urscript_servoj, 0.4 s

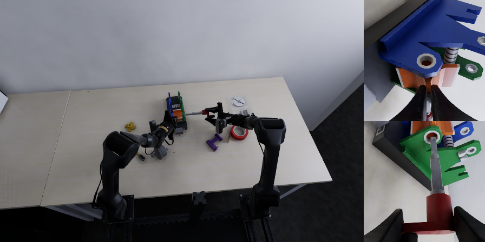R joints -1 132 -67 -76 -60 -35, 462 -125 72, 46 83 -31, 48 6 87, 51. L joints -33 115 -48 -9 -35 -103, 423 52 97, 81 -40 -43, 50 7 87, 5. Camera -173 20 1005, 54 0 -84, -2 -100 -1
servoj([-0.0243, 2.3101, -1.1675, -1.3223, -1.0532, -0.6115]) # right
rq_move(126) # right
servoj([-0.5818, 2.0085, -0.8455, -0.1629, -0.6150, -1.7891]) # left
rq_move(243) # left

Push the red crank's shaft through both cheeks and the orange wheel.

servoj([-0.0003, 2.3084, -1.1588, -1.2955, -1.0382, -0.6268]) # right
rq_move(230) # right
servoj([-0.5801, 2.0100, -0.8402, -0.1573, -0.6180, -1.7920]) # left
rq_move(255) # left
